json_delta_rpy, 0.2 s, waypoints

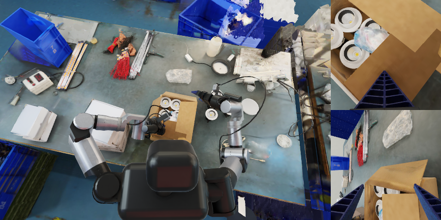R 561 -231 196, 64 51 -58, -16 -65 -74, 95. L 361 -13 149, 29 -50 -81, -86 -50 0, 0. Camera 24 6 1213, 39 -2 -92, -1 -100 2

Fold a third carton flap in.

{"right": {"position": {"x": 17.6, "y": -12.6, "z": 2.1}, "rotation": {"roll": 5.0, "pitch": 3.0, "yaw": -7.4}, "grip": 0.93}, "left": {"position": {"x": -0.9, "y": 1.0, "z": -1.8}, "rotation": {"roll": 0.2, "pitch": 0.3, "yaw": 0.1}}}
